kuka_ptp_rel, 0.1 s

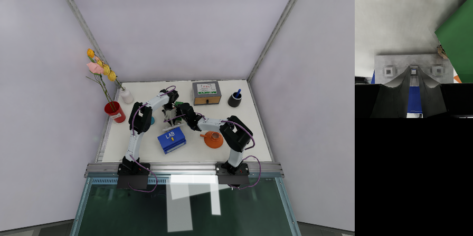R joints 46 104 58 24 9 -65, 397 22 144, 75 55 -36, -48 9 -87, 3. L joints -30 131 105 -72 8 -50, 307 71 43, -19 -5 -98, 34 -94 -1, 16. Camera -170 0 962, 50 3 -87, 0 -100 -3

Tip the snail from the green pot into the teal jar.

R: PTP_REL {A1 0.00, A2 -0.02, A3 0.05, A4 -0.04, A5 0.02, A6 0.00}
R: GRIP(0.0)
L: PTP_REL {A1 0.25, A2 0.53, A3 0.89, A4 -0.37, A5 -0.02, A6 0.41}
L: GRIP(0.0)
